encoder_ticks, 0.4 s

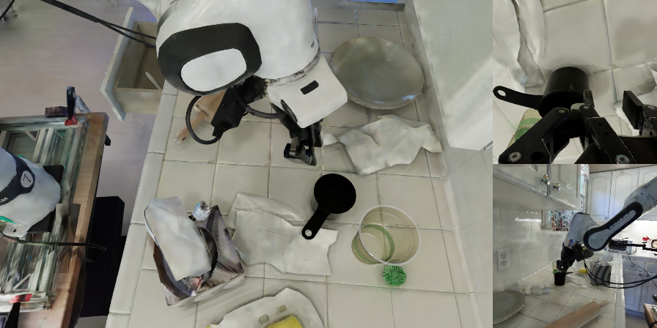R joints 2 7 -4 -122 -12 147 30, 641 -42 106, 32 -14 -94, 39 92 -1, 36. Camera 508 -305 595, 3 45 -89, 100 -6 0
2066,2125,2001,663,1908,3726,2387,36

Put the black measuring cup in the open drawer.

2044,2191,2005,736,1949,3720,2327,37
